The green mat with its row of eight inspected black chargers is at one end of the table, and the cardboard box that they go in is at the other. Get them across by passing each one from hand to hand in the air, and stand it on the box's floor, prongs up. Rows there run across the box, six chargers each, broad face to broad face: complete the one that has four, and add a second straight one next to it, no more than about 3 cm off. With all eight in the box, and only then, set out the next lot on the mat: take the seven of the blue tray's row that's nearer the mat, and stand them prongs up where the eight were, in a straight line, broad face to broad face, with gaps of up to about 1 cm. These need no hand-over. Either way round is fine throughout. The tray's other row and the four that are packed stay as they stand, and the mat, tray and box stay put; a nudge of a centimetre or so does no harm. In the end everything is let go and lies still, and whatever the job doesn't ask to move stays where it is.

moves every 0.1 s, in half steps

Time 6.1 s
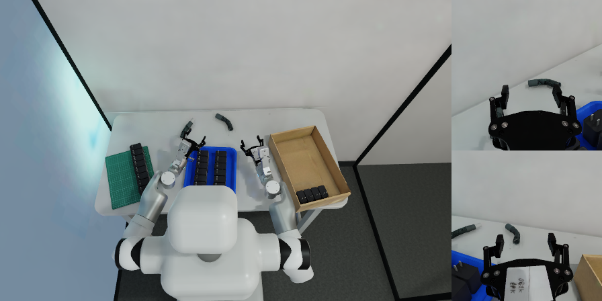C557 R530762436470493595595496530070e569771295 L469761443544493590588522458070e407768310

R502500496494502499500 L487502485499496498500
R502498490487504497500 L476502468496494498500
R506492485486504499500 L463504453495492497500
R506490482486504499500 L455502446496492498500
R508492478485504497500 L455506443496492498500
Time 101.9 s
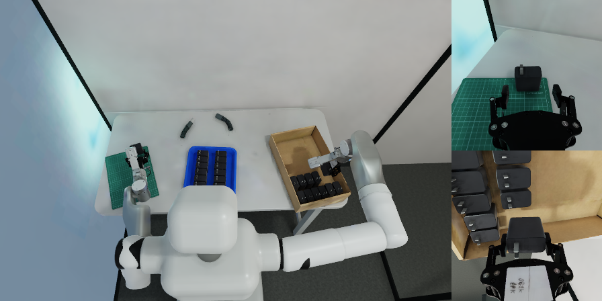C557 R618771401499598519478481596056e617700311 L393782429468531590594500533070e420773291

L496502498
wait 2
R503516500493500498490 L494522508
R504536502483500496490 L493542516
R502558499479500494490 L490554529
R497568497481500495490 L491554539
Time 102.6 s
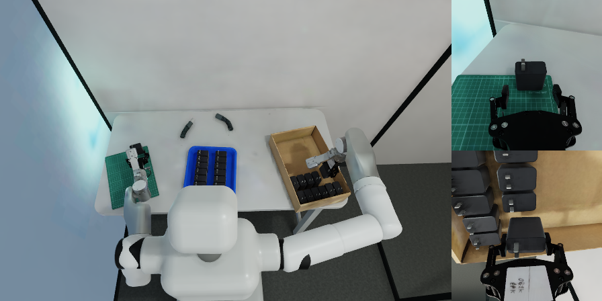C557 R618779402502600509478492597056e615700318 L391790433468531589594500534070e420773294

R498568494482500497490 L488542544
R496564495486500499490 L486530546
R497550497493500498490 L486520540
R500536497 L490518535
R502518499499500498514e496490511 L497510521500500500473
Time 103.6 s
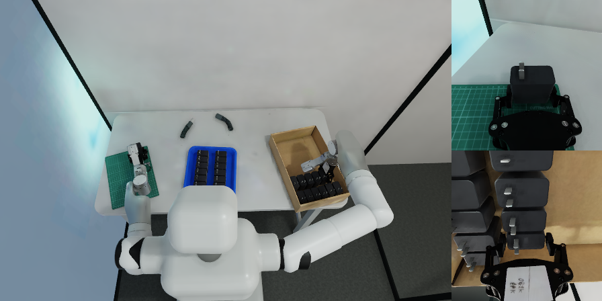C557 R618789401504600501477500597063e612700325 L387796442468528590594503533056e418773303

R498438507511506509500 L505456491511508519490
R497430505513512515500 L507446489511510519490
R481434505512518521500 L511446488511510519490
R463442505512520524500 L519446489512508521490
R447460502504520523500 L534454490511508519490
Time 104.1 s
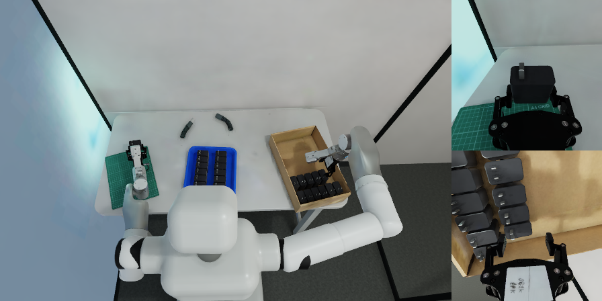C557 R612774403488599511491488599063e615698318 L390783440471514595595517527056e414772297

R436474499496522524500 L539458491510508518490
R429486499492520525500 L545464491510508518490
R428492501492520525500e496488508 L548468491510508518490
R429496499492520525500e497490505 L552474493508508516490
R433494498492520522500 L552474493510508515490
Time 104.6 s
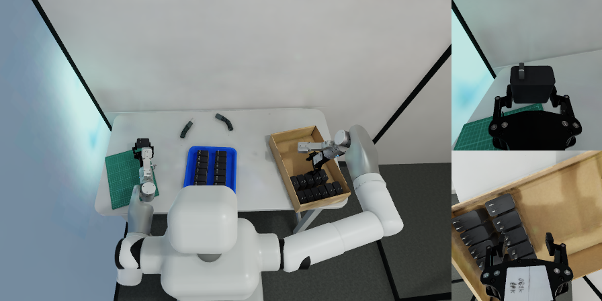C557 R593770403467594509513495599063e614697318 L402775438476501597593530523056e413772294

R430494501494520524500 L555476494510508515490
R428496501492520525500 L555480494508508516490
R431498498492522525506 L555480494508508516490
R431498498492522525506 L555478494510508515490
R431496498492520525505 L555478494510508515490
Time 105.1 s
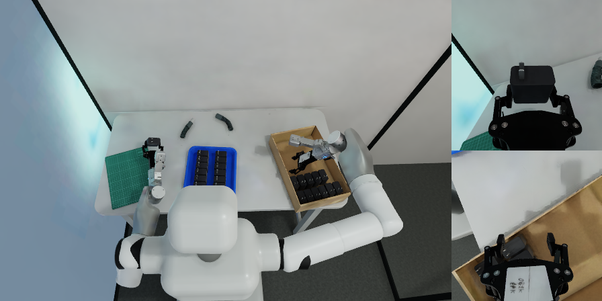C557 R574768404448585512533507594068e615698318 L415770436483490598589542520056e413771293

R430496501494520524500 L555480494510508515490
R432496502491522523500 L555480494508508516490
R432496500491520523500 L555480494508508516490
R432494502492520525500 L555476494511508517490
R432494502492520525500 L555476494511508517490
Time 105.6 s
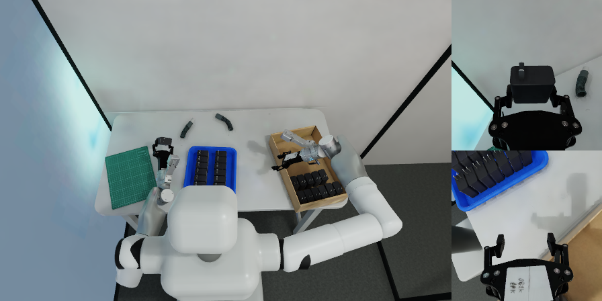C557 R556765406433572519547521586068e615700317 L429765435492480598583553518056e413771293

R434494503492522525500 L553480495508508516490
R432494502492522525500 L553480495510508515490
R432494502491520523500 L553476495510506515490
R432494502491520523500 L553478495508506516490
R432492502492520525500 L553474495510508515490
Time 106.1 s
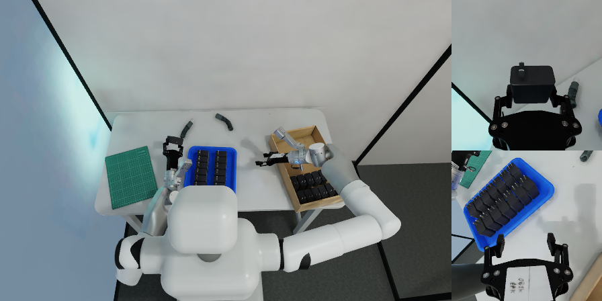C557 R539762408423557530557539573068e615702317 L443760433502472596575564517056e413771295

R430492501492520525500 L553472495510508515490
R429490502491520523500 L550472495510508515490
R428488501492518525500 L550472495510508515490
R428486501494518524500 L550470495511506517490
R430486501492520522500 L550468495510506515490
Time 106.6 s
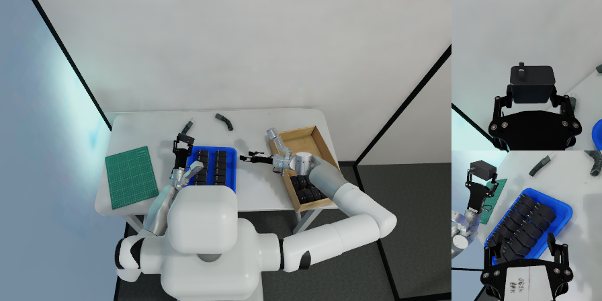C557 R521757411419541543559556558068e614705319 L456754432512465593566573519056e412771298

R430480501492520525500e495524509 L550468495508508516490
R432478500492520525500e493526514 L550468495508508516490
R432476500492520525500 L547468494510508515490
R432470500492518525500 L549466493510508515490
R438464500492518525500 L547466494511506517490
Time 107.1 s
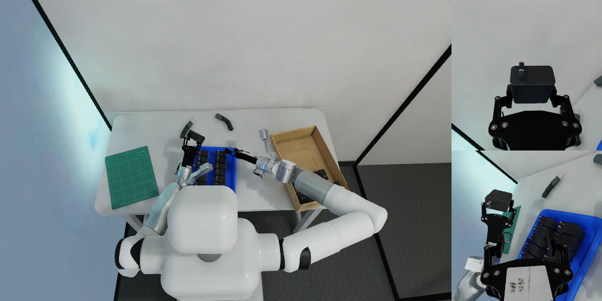C557 R505749414422525557555572543068e612709323 L468746430524460589556580521056e412771302

R446464498494518524500 L545468494510506515490
R464476494496510514500 L529478497505504509490
R468470496494512515500 L536472496507506512490
R464452504494518524500 L550462495511508519490
R461456496493518526500 L547462494514510520490
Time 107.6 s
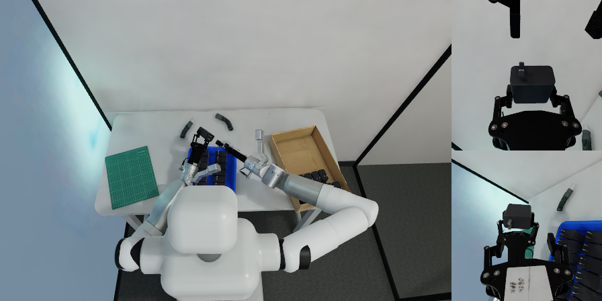C557 R496738415428513569546583532068e609713328 L479740429535458584546586524056e411770307

R471466496492520525500e484536516 L535468495514510520490
R484486493495510512500e491530505 L519486497507506512490
R491500492 L504494499
R500506497
R500504497
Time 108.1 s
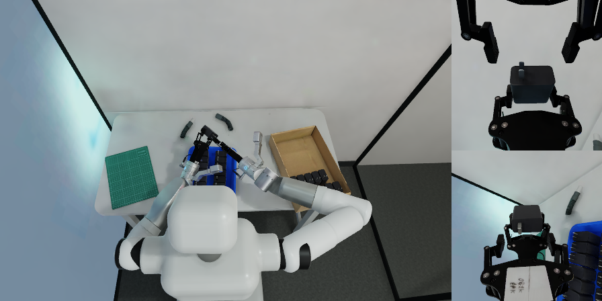C557 R493735414432509573541587527068e608717330 L482737428541457581541587526056e409769310

R500504500
R500504500
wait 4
R492502512
R481504524
R470502536
R467498541
R471496534e472526526
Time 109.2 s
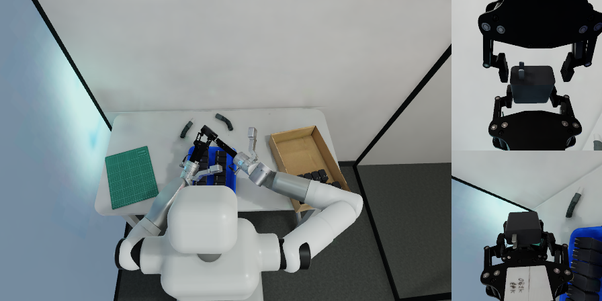C557 R488737422432510573541587526068e603719337 L482737428541457580541587526056e409769310

R478496526e479526518
R487500513501500502473
R495500504500500500473
R498498501500500500482
R500500500500500500486
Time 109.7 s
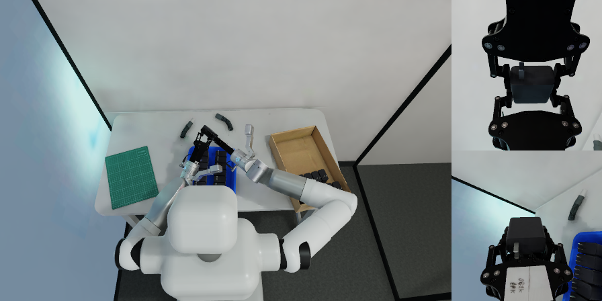C557 R486736424432510573541587527056e600722339 L482737428541457580541587526056e409769310

R500500500500500500486 L500498500500500500515
R500500500500500500486 L500500500500500500515
L500500500500500500512
Re497510497
R513496484502496496490e515502480 L495510491498500504500
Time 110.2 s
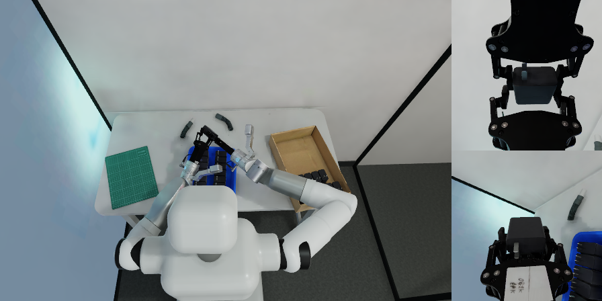C557 R486737423431510572542587527056e601722337 L482736428541457580541587527069e408768309

R526496468502492490490 L491516479495502507500
R546500467505490488490 L482524469495502509500
R557502468505490488490 L472526463496502508500
R567514480504490483490 L469532469495502509500
R568520488506488482490 L468534477495504512500
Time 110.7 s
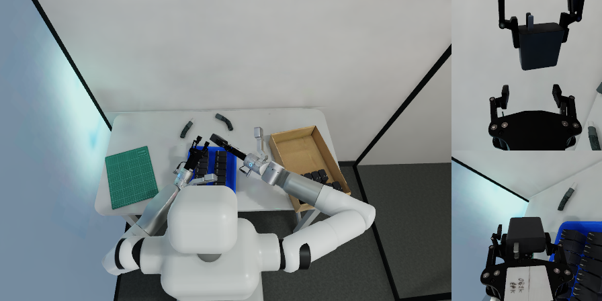C557 R498739416426517565548581534056e610717326 L478742420547463580534591522069e399765303

R570524496509486480490 L470534483493506519500
R571528498506484476490 L473532489491508523500
R571526501506484476490 L474526491491508526500
R571524503509484477490e513490468 L472526492491508526500
R571528503506484476490 L472526492491510526500
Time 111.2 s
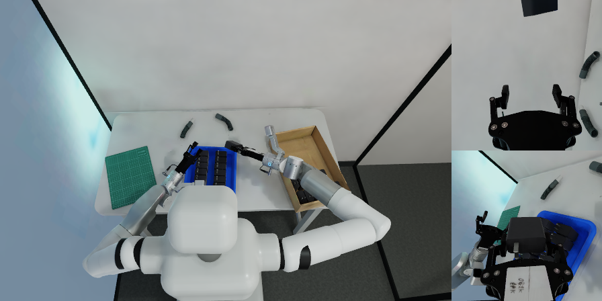C557 R514746414420529553556567548056e614711317 L472750417559481578515598512069e387757300

R571528503505486478490 L472528495491510526500
R572526502508484478490 L474526493491508526500
R571522501508484478490 L475524492491508526500
R572524502506484476490 L480524488491510526500
R571522501506484476490 L480524485492510528500
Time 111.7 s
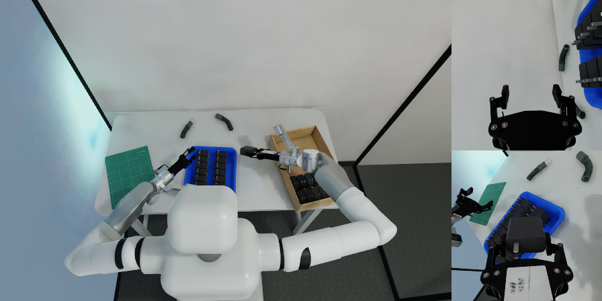C557 R529753413419541542559553560056e615709314 L467758415567501574495600503069e378747300

R572518499506484476490 L485524482493508526500
R573518497508484478490 L488524479492508525500
R571516498508484478490 L492524475491510526500
R571516495506484476490 L492520475491510526500
R571512495506484476490 L495516473491510526500
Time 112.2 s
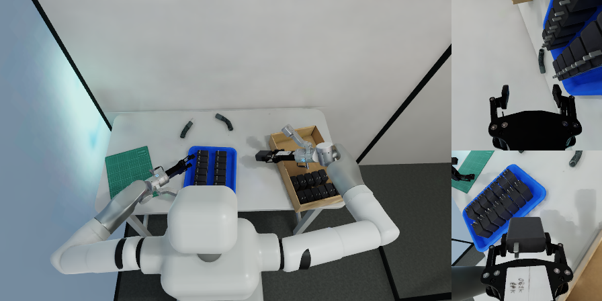C557 R548759410424557531557535574056e616707314 L464765408571526566469595496069e371737300

R573510494508484478490 L500516472491510526500
R572508492508484478490 L503514472492510525500
R573508491506484476490 L504516471492510525500
R572506492508484478490 L507516468491510526500
R573506494508484478490 L509514467492510525500
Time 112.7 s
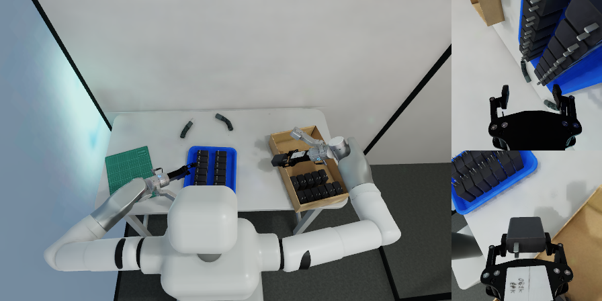C557 R566763407433571523549519585056e616705314 L465770400567548557447584492069e369732302

R573508494506484476490 L510512468491510523500
R571506495508484478490 L510514468489510525500
R569506495508484478490 L513510468492510525500
R570508496508484478490 L514508467492510525500
R570506496508482478490 L517508467491510523500
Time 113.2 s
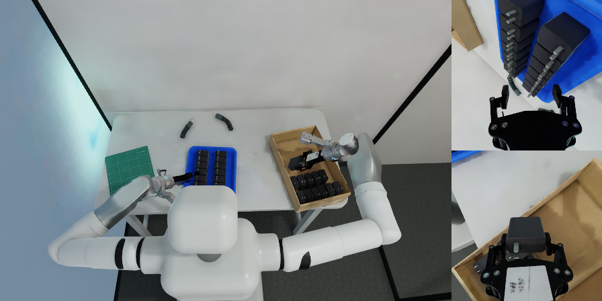C557 R583765405444581518538506592056e616704314 L466775392558566547429570490069e370733306

R571506498506482476490 L517508470492510522500
R570506499506484476490 L515506472491512523500
R568506500508484478490 L515506474491512523500
R569506502506484479490 L513502484492510522500
R571504501506482476490 L511502485491510523500
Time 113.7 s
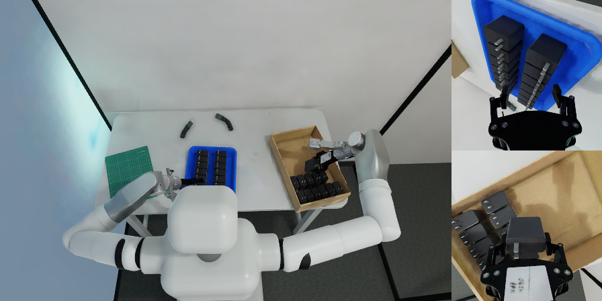C557 R603769404461591514520493598056e615702316 L468778384544583534413549492070e375738317

R574504501506482476490 L508500491492510525500e520490567
R569504502506484479490 L509500492492510522500e517476567
R544502503504492486490 L502500499496506514500
R534500503504490486490 L503500497494506515500
R539502504506486482490 L501504492491508520500
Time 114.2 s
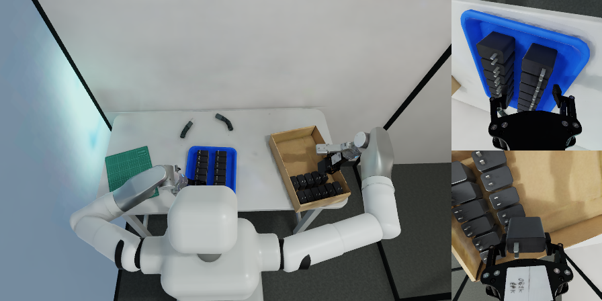C557 R616770403475596514505487599056e615699317 L470779381531592525406533495070e379733331

R531502503504490486490 L500500500496506517500
R523502502506490485490 L497500500497506518500
R524502504507484481490 L499504493492508525500
R513498503505490488490 L498500501497506518500e515422550
R511498501504492489490e502486493 L497498505500506516500
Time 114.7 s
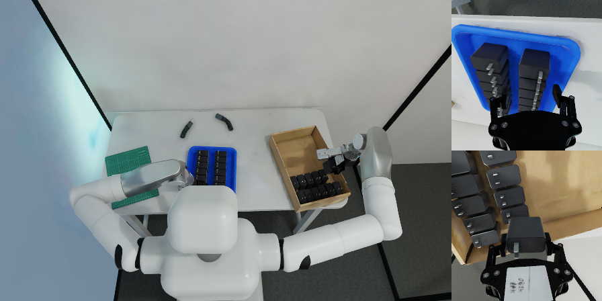C557 R622771404486598516493483598056e615699316 L470779380517597519402518500070e383715344

R517500502504490486490e501484492 L499502496496506517500
R518498500506488485490 L501502494493506516500e531440540
R514498501506488485490 L499502498496506517500
R514500501504490486490 L498500501497504518500
R513500503505488488490 L501502494494504518500e541442533
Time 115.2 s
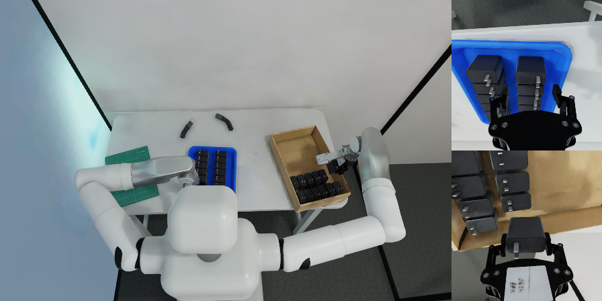C557 R626771403497598518481482596056e616697314 L470780378504599512400504505070e390704353

R511498501504492492490 L498500501497504513500
R506498501 L498500504
Le504488502
Le503490500
hold
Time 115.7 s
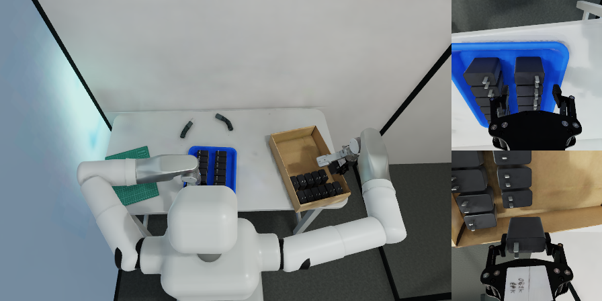C557 R627771403499598519478481596056e616697314 L470780378501599512400500507070e393698355

hold
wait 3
R501518502492500496490
R503536500483500496490
R497558497478498495490
R499568496478500495490
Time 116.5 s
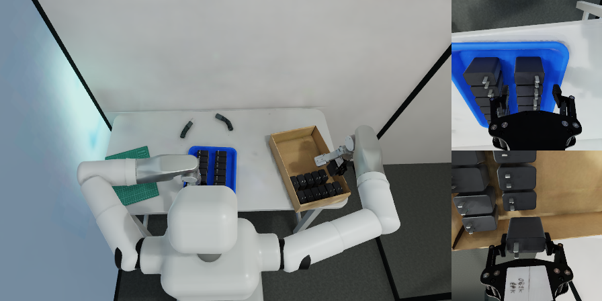C557 R627777404501599511477489597056e614697321 L470780378501599512400500506070e393698355

R495570494481500495490
R495568494486500496490
R498552494492500499490
R499536493e491498518
R500518497497500500514e493492511
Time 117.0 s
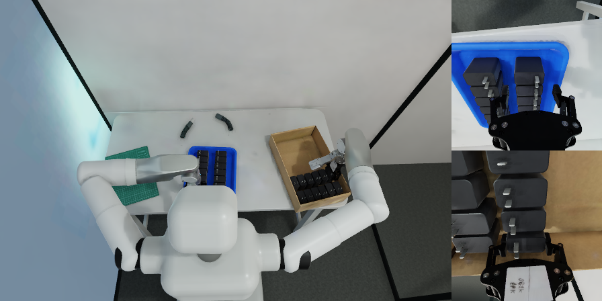C557 R627791403503600501478500598057e610699330 L470780378501599512400500506070e393698355

R502506499499498498507
hold
hold
R500480497
R499458498
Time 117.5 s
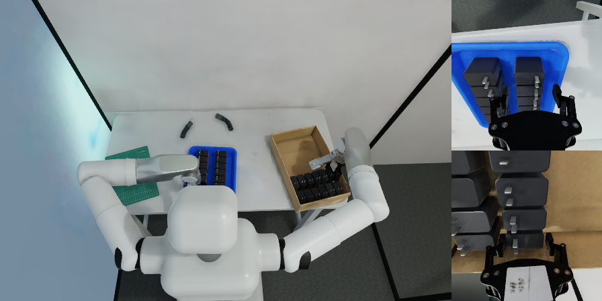C557 R627788403503600501477500597063e610698329 L470780378501599512400500506070e393698355

R491430508506500501500
R482414515513500503500
R476408518519500505500
R474408519522500505500
R479430515522500505506e514480454
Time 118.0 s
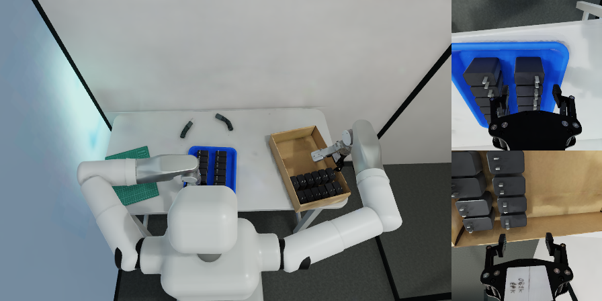C557 R622768407501599514477486596064e613694320 L470780378501599512400500506070e393698355

R483450511521500506506e512486459
R493476501511500504505
R498492501
hold
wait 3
L501516507
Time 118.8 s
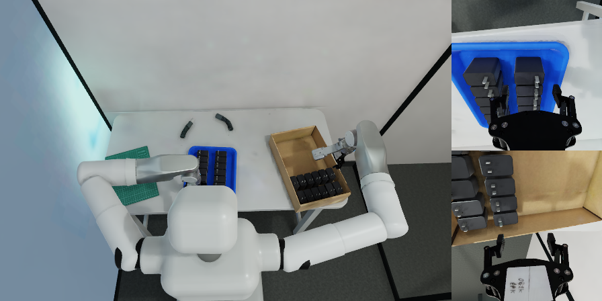C557 R620763408499598521478479595068e615692316 L470780379501599512400500506070e393698355

L502534514
L499550508e516492510
L500554503e520484512
L494544505
L496536501
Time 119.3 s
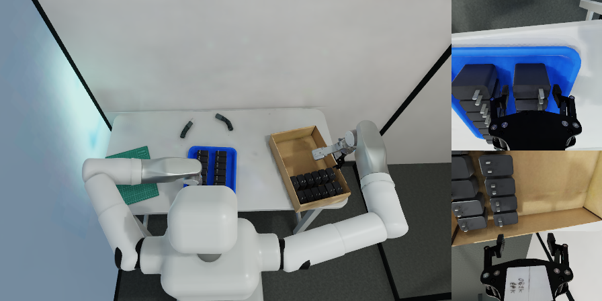C557 R620763408499598521478479595068e615692316 L470791381501599512400500506070e397698357

L499520498501500502473e514482507
L500508497500500500473e515468506
L497498503501502502481
L496500501501502502487
L500478497500500500487
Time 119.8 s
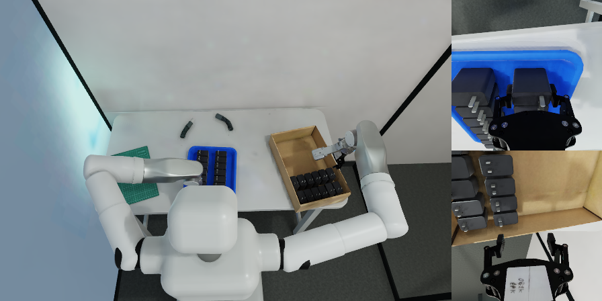C557 R620763408499598521478479595068e615692316 L470793380500599512400500506056e398693358

L501456494500498500487
L497422500
L492402499e488420473
L471418506503498497490e478420461
L446442514506496501490
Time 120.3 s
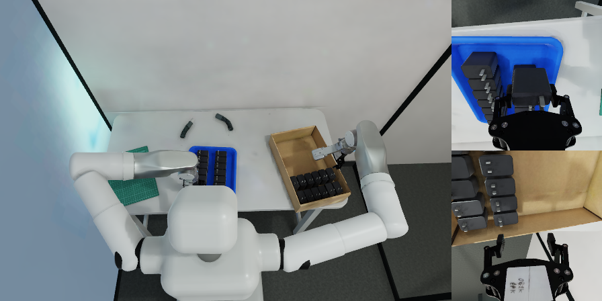C557 R620763408499598521478479595068e615692316 L466775379501599512400500504056e394682352

L431470511501492502490
L430484509500490500490
L427494509500488500490e462478451
L427498509500488500490e466476453
L425498510501490502490
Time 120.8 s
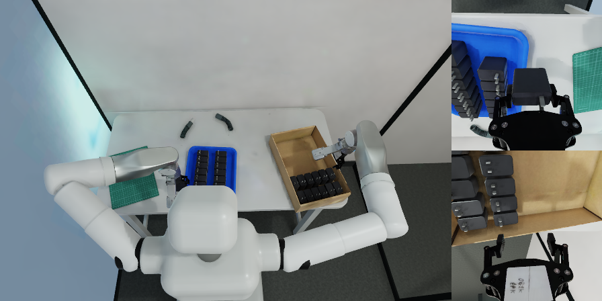C557 R620763408499598521478479595068e615692316 L448772382499599512400500495056e383678340

L428500511500490500490
L431500508500490500490
L428500511500488500490
L428502511500488500490
L427502512500488500490
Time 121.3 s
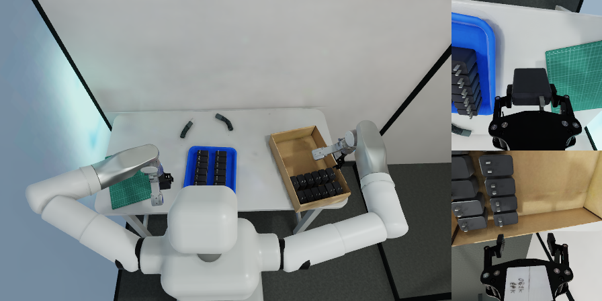C557 R620763408499598521478479595068e615692316 L432773384498599512401500488056e374682330

L428500511500488500490
L430500509500488500490
L458500506500494500490
L463500505500494500490
L458500506500492500490e485526476
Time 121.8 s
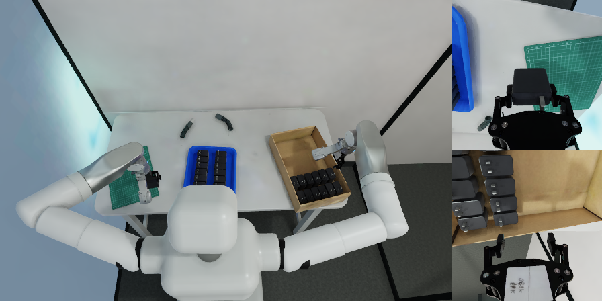C557 R620763408499598521478479595068e615692316 L419773386497599511402500481056e369686322

L464502507500492500490e486524477
L477500504500492497490
L477500504502492499490
L483498504
L484498503500494500490
